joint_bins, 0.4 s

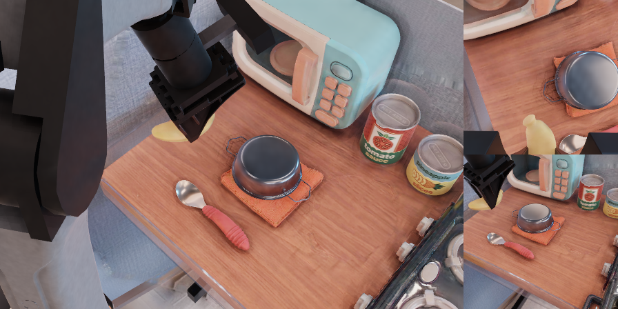R joints 32 103 76 -53 15 50, 294 171 74, 29 -13 -95, -33 -94 4, 26. Camera 33 -156 593, 42 40 -81, 68 -73 0

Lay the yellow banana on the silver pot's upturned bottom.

79 134 133 136 116 80 73
